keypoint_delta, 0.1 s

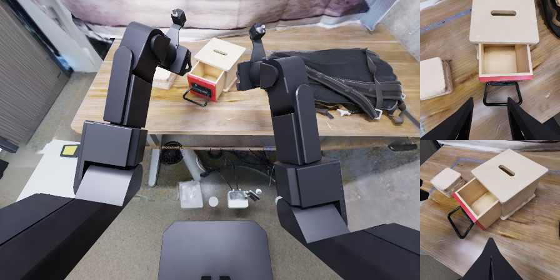R 84 337 414, -39 59 71, 91 13 40, 0. L -84 339 458, 31 77 56, 87 1 -49, 42. Base. Camera 509, 0 87 50, 100 0 0

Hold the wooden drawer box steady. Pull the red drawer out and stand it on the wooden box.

R500500500500500500500500500 L500500500496500502504500498 B510498500
